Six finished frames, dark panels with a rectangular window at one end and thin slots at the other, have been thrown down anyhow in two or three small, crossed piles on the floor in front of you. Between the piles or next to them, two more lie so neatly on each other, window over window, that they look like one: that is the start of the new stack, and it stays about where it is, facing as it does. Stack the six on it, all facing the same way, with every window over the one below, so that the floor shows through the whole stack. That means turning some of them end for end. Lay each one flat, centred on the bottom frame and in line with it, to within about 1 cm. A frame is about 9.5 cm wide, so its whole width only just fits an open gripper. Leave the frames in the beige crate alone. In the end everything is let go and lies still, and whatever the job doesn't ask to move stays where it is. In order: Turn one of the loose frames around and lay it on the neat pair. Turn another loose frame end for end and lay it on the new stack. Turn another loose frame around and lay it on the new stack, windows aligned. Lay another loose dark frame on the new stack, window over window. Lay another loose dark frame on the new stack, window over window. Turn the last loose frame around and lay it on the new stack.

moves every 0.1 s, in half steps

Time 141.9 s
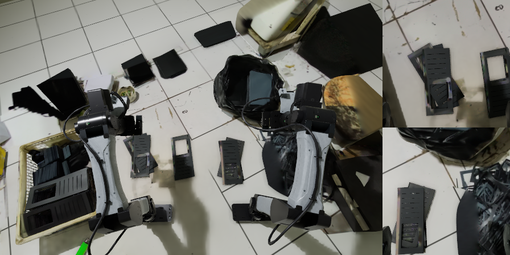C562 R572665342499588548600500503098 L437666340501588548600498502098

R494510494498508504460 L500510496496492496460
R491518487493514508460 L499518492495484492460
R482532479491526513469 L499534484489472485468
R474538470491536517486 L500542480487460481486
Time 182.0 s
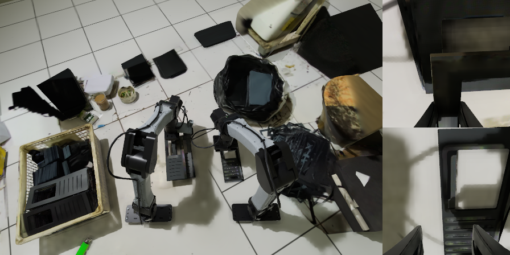C562 R531727338502600496600499507044 L472730356498600495509496401020

R506482500506498502500 L512470505508498497490
R506482502508498503500 L512470505508498497490
R506482502508498503500 L510470505508498497490
R504484504506498502500 L510470505506498496490
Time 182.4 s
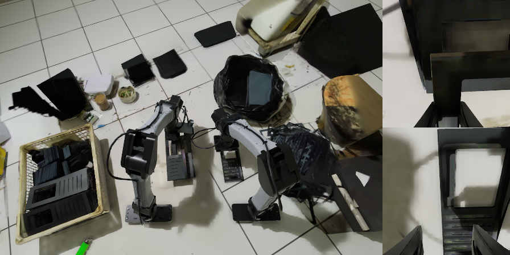C562 R532726338501600498600500507044 L472728356499600497510497401020

R504492504 L506476504
L506486506
L504494504
L504496502
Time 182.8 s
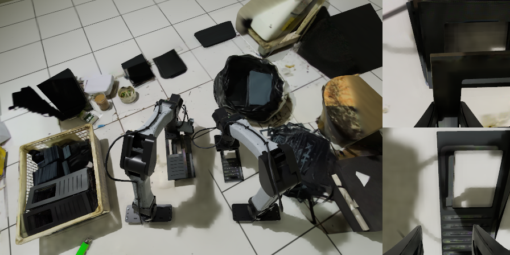C562 R532725338500600499600500508044 L473726356499600498510498401020

L504498502
hold
hold
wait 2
R500518498 L510512507
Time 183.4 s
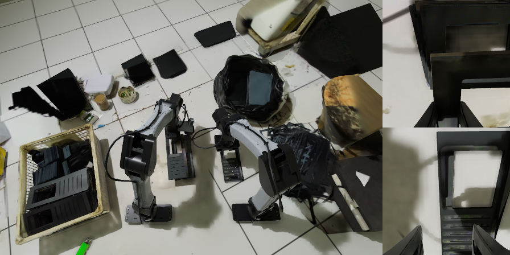C562 R532725338500600499600500508044 L473726357500600499510499401020

R500536498 L521522512
R501552492 L531532516
R503556488 L531544516
R503546488494502498500 L519546513
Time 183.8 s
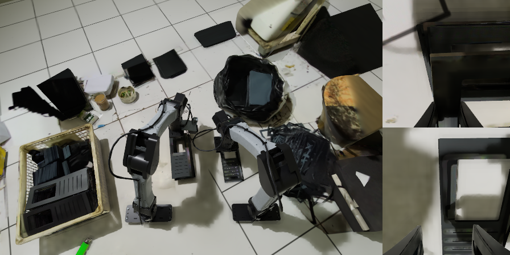C562 R532730339499600503600501508044 L478727358500600500509500400020

R503546486492502497500 L511544509
R503548488492502497500 L507540509
R503550486490502495500 L507538509
R503544486490502495500 L506538504
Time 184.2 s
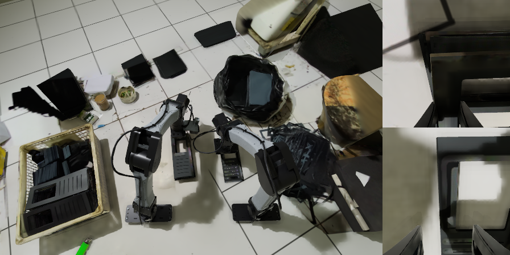C562 R532735339498600503600501508044 L479730360500600500510500400020

R503540488490502495500 L504540504
R503538488490502497500 L502542502
R503540486490502497500 L500544500
R503536486492502497500 L498544494494500504490
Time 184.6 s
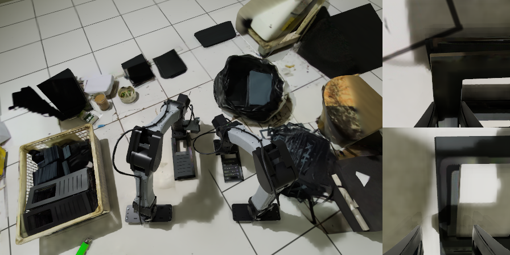C562 R532738339499600503600501508044 L480731361501600502510501401020

R503534486492502497500 L497544490492500503490
R503530488492502497500 L495546488492500505490
R501528488490502497500 L493546485490500505490
R503526488490502497500 L491546483490500505490
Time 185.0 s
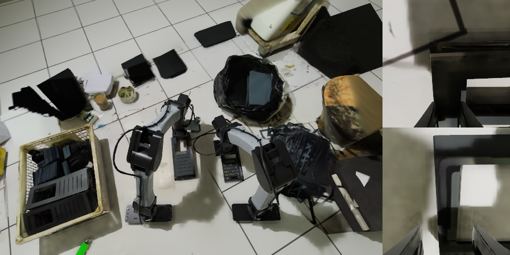C562 R532739339499600503600501508045 L481732362501600503510502401020

R501522488492502497500 L491544483490500505490
R501520488492502497500 L491542483490500505490
R501520488492502497500 L491540483490500505490
R501518490494502498500 L491540483490500505490
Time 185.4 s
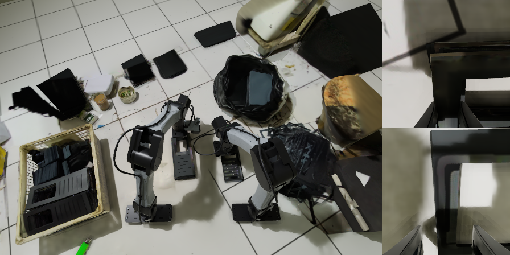C562 R532741338500600500600500508045 L481734361501600501510501400020

R501512492 L491534485492500505490
R498504496 L494518494
L496506498
hold
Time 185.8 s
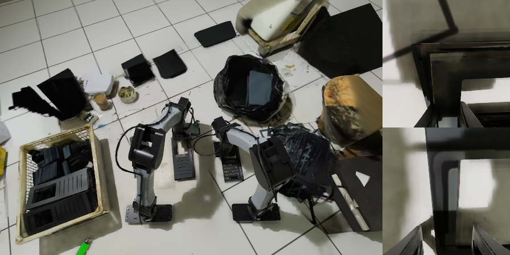C562 R533742337500600500600500507045 L480737360500600498510498401020

hold
hold
hold
hold
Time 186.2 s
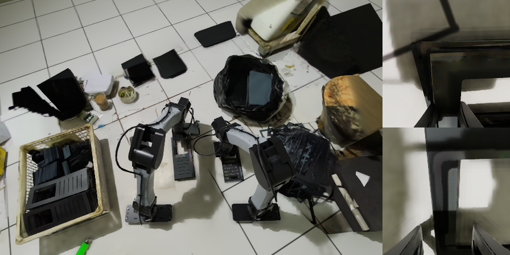C562 R533742337500600500600500507045 L480737360499600498510498400020

R500500500498498500464 L500500500500500500527
R500500500498500500464 L500500500500500500527
R500500502500498500484 L500500500500500498517
R498498502500498500491
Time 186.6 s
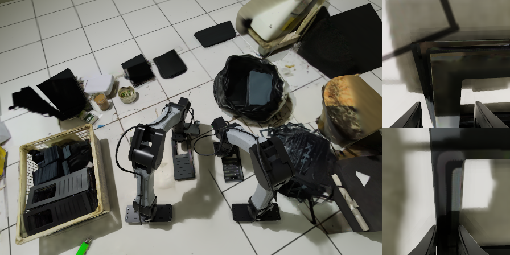C562 R533742337500600499600500507019 L480737360499600498510498400045

R498498502500498500491
R500498502500500500491
R497482508506500502490 L504476506506500496500
R493466514512498507490 L505456512512500495500
R491432517514498507490 L503438510514492495500
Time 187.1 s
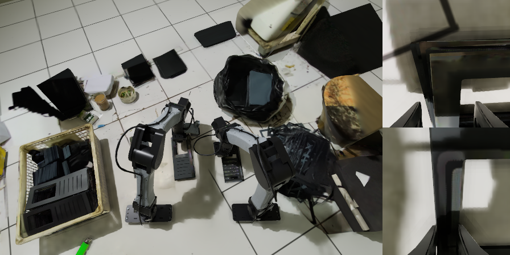C562 R533741337500600499600500507019 L480737360499600499510499401045

R489398517516498507490 L499420508514486495500
R485396519514498507490 L488422493508472497500
R483410519510498505490 L481432487504462498500
R481440511504498502490 L475446482502452498500
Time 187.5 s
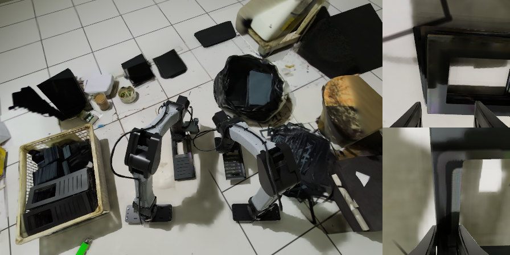C562 R532729337500600499600500507019 L478729357499600499521499402045

R477458506502498502490 L470456478502446498500
R475472506502498502490 L462468473502442498500
R476482504 L461476465500442500500
R473488506 L463480465500440500500
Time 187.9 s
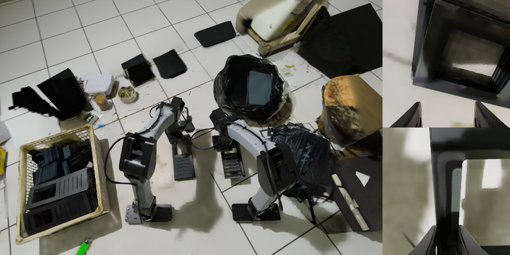C562 R530726338500600499600500509019 L474727353499600498543499410045

R474490504502500502490 L466480467502440498500
R471488506 L466480469504440498500
R471488506 L466480469504440498500
R469488508502500502490 L468480474504440498500
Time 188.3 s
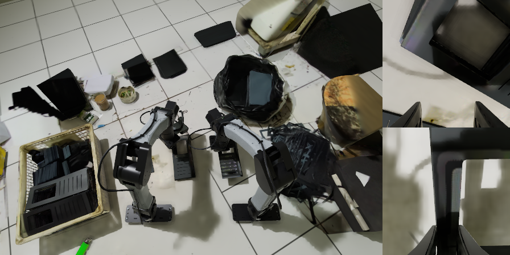C562 R527726338501600499600499510019 L468727346498600496569498428045

R469488508 L470482476506440498500
R469490508 L470484476506440498500
R467488506 L472484476506440498500
R467488506502500502490 L472484478506440498500
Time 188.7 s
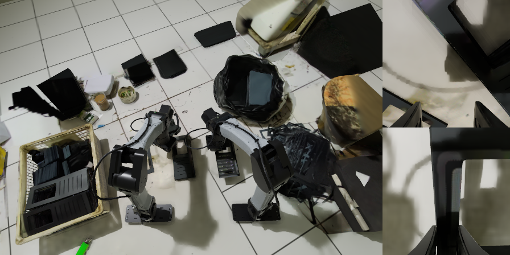C562 R523726338501600498599499511019 L463726341499600496587499450045

R465488505 L471484480506440498500
R465490507 L471484480506440498500
R465490505 L473486480506440498500
R465490505 L475486480506440498500
